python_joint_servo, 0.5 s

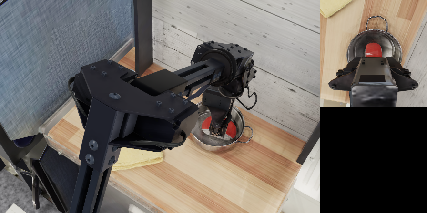R joints -2 30 3 2 56 -108, 373 -13 41, 2 -1 -100, 97 23 2, 46. Camera -2 -129 621, 48 31 -82, 54 -84 0
arm.servo_j([-0.030, 0.519, 0.046, 0.027, 0.978, -1.888])
arm.gripper.move(0.046)

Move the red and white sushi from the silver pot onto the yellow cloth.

arm.servo_j([-0.029, 0.572, 0.065, 0.040, 0.920, -1.888])
arm.gripper.move(0.042)
